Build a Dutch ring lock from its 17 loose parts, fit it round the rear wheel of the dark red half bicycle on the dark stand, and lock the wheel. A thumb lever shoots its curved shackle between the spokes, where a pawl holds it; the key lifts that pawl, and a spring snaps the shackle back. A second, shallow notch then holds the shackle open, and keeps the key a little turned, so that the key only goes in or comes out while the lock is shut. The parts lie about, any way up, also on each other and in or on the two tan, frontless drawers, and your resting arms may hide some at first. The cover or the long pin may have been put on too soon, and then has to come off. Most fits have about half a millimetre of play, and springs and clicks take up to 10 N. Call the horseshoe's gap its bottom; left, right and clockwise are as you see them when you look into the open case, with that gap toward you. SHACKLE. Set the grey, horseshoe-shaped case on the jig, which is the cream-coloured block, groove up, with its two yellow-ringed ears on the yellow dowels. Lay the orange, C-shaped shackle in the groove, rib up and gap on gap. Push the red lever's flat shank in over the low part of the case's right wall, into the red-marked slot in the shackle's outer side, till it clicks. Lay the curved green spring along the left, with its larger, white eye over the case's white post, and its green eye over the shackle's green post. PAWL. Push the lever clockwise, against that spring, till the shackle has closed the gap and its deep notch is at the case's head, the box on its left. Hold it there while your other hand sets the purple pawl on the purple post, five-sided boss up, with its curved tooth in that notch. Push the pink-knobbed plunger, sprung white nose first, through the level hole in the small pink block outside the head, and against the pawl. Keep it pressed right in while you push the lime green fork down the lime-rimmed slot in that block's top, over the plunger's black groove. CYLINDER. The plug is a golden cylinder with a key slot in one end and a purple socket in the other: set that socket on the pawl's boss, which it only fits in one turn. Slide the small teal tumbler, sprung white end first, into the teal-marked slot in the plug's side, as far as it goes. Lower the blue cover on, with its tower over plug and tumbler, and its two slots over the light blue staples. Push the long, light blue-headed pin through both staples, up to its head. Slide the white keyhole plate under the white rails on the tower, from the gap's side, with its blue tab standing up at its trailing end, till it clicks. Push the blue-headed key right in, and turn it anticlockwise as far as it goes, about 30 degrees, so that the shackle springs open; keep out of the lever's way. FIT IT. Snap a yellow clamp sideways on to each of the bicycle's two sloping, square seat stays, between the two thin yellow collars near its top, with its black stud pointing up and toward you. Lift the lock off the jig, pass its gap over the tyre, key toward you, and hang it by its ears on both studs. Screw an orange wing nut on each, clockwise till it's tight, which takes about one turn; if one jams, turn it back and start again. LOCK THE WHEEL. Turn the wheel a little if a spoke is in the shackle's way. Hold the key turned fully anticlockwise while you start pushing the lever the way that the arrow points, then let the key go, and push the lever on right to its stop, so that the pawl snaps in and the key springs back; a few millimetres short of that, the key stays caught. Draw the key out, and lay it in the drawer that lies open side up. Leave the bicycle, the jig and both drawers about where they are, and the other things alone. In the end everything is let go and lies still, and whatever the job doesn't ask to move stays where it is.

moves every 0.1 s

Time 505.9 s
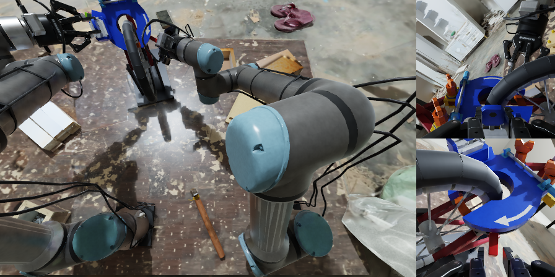C569 R451625393435538566535438571028 L408601381570532564523574437032

R508494491
R508494492
R507495493
R507495493
R506495494
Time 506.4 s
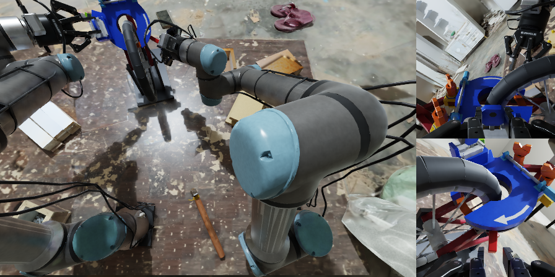C569 R453624391435538566535438571028 L408601381570532564523574437032

R506495494
R505496495
R505496495
R504496495
R504496496
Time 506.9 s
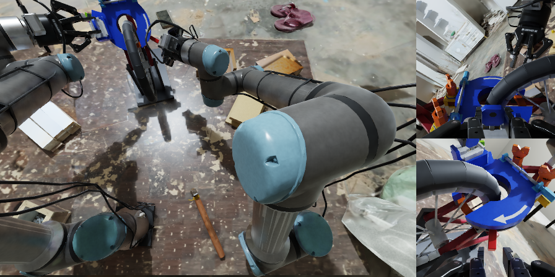C569 R455623389435538566535438571028 L408601381570532564523574437032

R504497496
R503497496
R503497496
R503497497
R503497497
